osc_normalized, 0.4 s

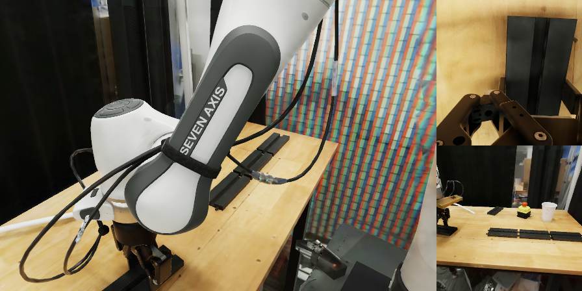R 425 253 17, 0 1 -100, -100 -1 0, 64. Camera 66 455 508, 57 -67 -47, -76 -65 0

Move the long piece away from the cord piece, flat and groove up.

[0.002, 0.001, 0.000, 0.000, 0.000, 0.000, -1.00]
